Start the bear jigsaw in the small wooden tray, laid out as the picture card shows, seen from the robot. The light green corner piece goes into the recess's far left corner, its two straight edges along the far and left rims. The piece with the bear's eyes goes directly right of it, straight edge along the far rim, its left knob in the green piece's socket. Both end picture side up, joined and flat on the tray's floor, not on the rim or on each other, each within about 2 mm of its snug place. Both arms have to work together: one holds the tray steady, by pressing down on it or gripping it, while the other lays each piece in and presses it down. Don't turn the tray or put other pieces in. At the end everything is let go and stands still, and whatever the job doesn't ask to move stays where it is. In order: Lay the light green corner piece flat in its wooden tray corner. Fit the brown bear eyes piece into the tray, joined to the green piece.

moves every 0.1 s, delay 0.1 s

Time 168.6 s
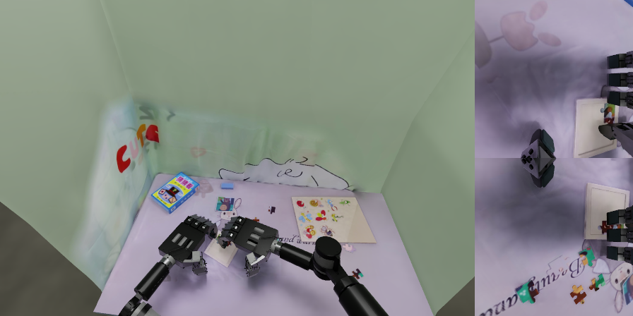C545 R509717329514598488534484407114e587645249 L470718331504598482481519596114e419640228 E500545

R499502500
hold
hold
hold
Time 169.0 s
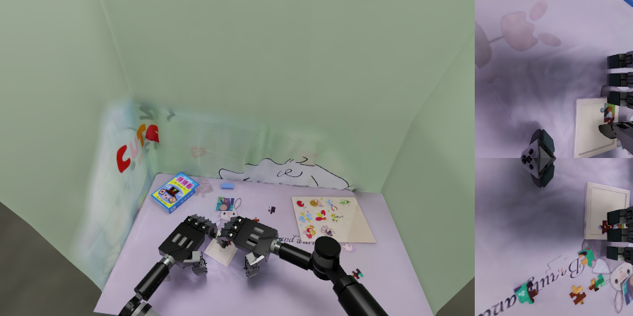C545 R509717329514598488534484407114e587645249 L470718331504598482481519596114e419640228 E500545

hold
R500497500
R500493500
R501488501
R501487499
R501486499
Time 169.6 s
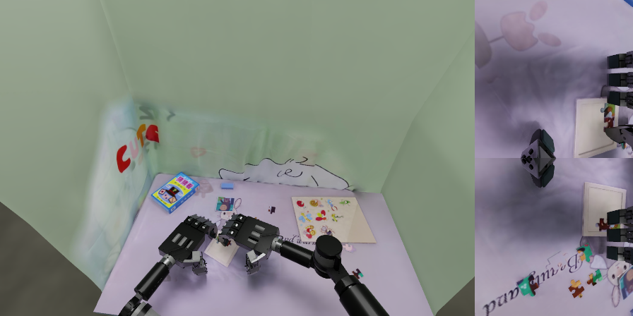C545 R510714330515598488533484407114e587645248 L470718331504598482481519596114e419640228 E500545

R501486499
R501490499
R501491499
R501488499
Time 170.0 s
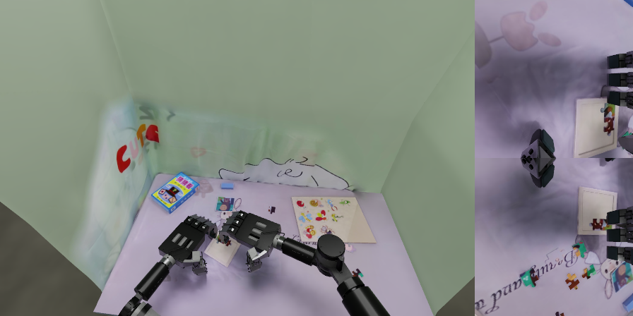C545 R510709330515598489533484407114e587645246 L470718331504598482481519596114e419640228 E500545

R500486499
R501486498
R501490499
R500496499
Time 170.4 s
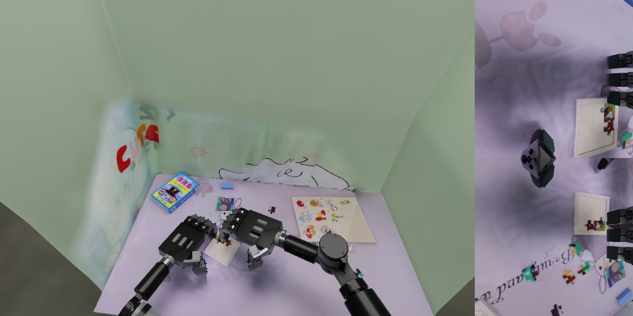C545 R511703330515598489533484407114e586644244 L470718331504598482481519596114e419640228 E500545

hold
hold
hold
R503496498 L501497500
R507492496 L500494500
